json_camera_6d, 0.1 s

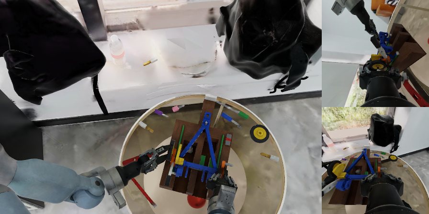R 205 202 1078, 19 -40 90, 97 23 -10, 9. L 31 147 1091, 86 -41 29, -4 53 85, 72. Camera 1232, 0 -40 -92
{"right": {"position": [0.205, 0.202, 1.078], "rotation": [0.167, -0.886, -0.433, 0.967, 0.234, -0.105], "gripper": 0.009}, "left": {"position": [0.031, 0.147, 1.091], "rotation": [0.500, 0.746, -0.439, -0.041, 0.527, 0.849], "gripper": 0.072}}

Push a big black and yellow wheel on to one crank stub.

{"right": {"position": [0.205, 0.202, 1.078], "rotation": [0.167, -0.886, -0.433, 0.967, 0.234, -0.104], "gripper": 0.000}, "left": {"position": [0.036, 0.149, 1.089], "rotation": [0.496, 0.748, -0.441, -0.039, 0.526, 0.849], "gripper": 0.067}}
